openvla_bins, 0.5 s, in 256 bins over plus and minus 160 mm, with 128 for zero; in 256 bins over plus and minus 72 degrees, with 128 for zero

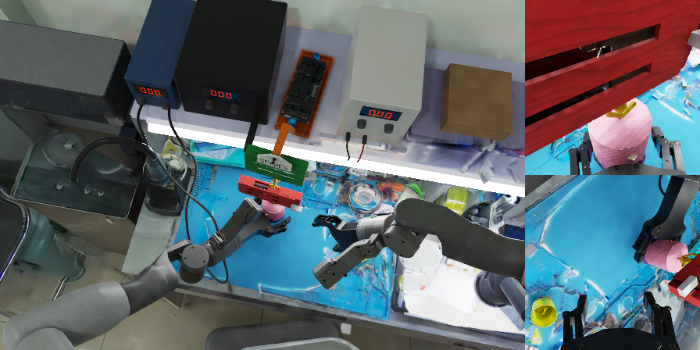R 143 134 984, -42 15 89, -63 -76 -17, 68. L 34 85 1102, 73 -42 54, 65 69 -33, 71. Camera 1163, 0 -37 -93

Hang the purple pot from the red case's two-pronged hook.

128 128 128 128 128 128 242 109 139 114 128 128 128 255
